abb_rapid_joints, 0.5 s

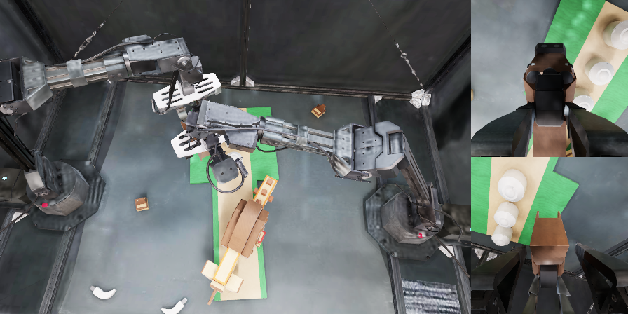R joints -5 37 -45 -14 89 -128, 107 82 178, 24 12 -96, -52 86 -2, 61. L joints 26 7 -2 1 84 -96, 169 114 190, 0 0 -100, 50 -86 0, 27. Camera -260 -17 867, 44 2 -90, 8 -100 1
T_ROB_R: MoveAbsJ [-4.5,36.8,-45.5,-13.8,89.2,-127.7], vmax, fine, tool0;
T_ROB_R: g_MoveTo 61.2;
T_ROB_L: MoveAbsJ [26.0,7.1,-1.8,0.8,84.4,-95.8], vmax, fine, tool0;
T_ROB_L: g_MoveTo 27.4;

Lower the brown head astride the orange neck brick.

T_ROB_R: MoveAbsJ [-6.3,38.6,-47.2,-13.7,88.6,-128.8], vmax, fine, tool0;
T_ROB_R: g_MoveTo 61.7;
T_ROB_L: g_MoveTo 0.0;
